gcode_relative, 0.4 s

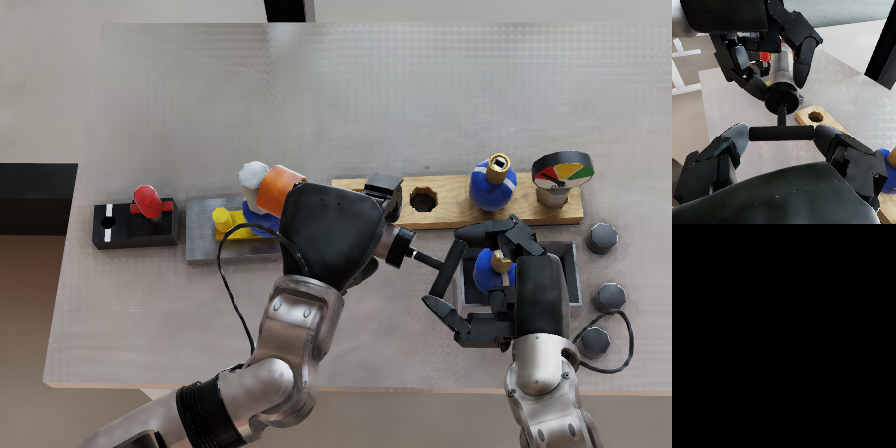R 277 -82 121, 42 85 -31, 90 -44 2, 58, tips -15 48 130, -16 116 128, -47 42 59. L 306 -15 127, 31 -34 -89, 81 -40 43, 34, tips 8 63 125, 9 105 132, 45 42 56. Camera 8 -4 865, 39 4 -92, 2 -100 -3

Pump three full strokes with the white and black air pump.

T1 G91 G1 X-0.9 Y-2.3 Z-0.7 A0.0 B0.0 C0.0 S41.9
T2 G91 G1 X0.0 Y0.0 Z0.0 A0.0 B0.0 C0.0 S14.9
